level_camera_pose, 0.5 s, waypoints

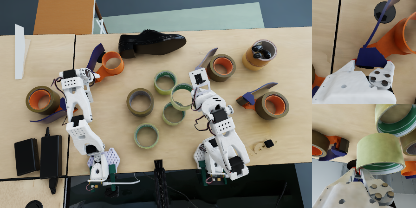R 128 556 195, -20 73 65, -94 4 -33, 3. L -246 628 271, -10 94 32, 98 4 19, 52. Camera 696, 2 96 26, 100 -2 0
R532639299480573565406504467003 L438657318490594532598504519052

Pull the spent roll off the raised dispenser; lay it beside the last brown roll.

R535641301484574566403502474000 L438661317490594532598503520013
